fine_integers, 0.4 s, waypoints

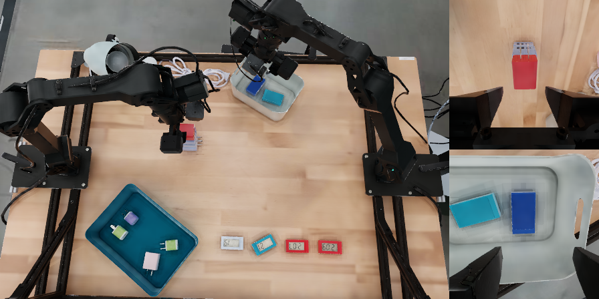R 272 -84 136, 6 8 -100, 54 83 10, 53. L 79 118 156, 0 -18 -98, 100 -2 0, 60. Camera -229 -3 999, 28 1 -96, 2 -100 -1
27158,-8402,13558,8824,29749,1447,5282,7934,11813,15586,21447,21090,-1908,6000

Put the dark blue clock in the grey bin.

done
